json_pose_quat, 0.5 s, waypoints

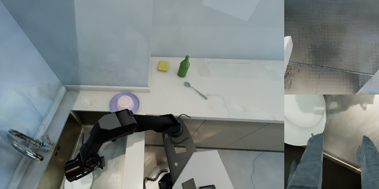R 427 -197 169, 23 -5 -97, -96 -17 -22, 36. L 145 330 346, 94 0 -35, -1 -100 -3, 101. Camera 192 -59 964, -8 -59 -80, -99 13 0
{"right": {"position": [0.427, -0.197, 0.169], "rotation": [0.055, -0.758, 0.642, -0.103], "gripper": 0.036}, "left": {"position": [0.145, 0.330, 0.346], "rotation": [0.008, -0.823, 0.012, -0.568], "gripper": 0.101}}

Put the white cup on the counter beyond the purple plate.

{"right": {"position": [0.457, -0.162, 0.113], "rotation": [0.095, -0.696, 0.704, -0.101]}}
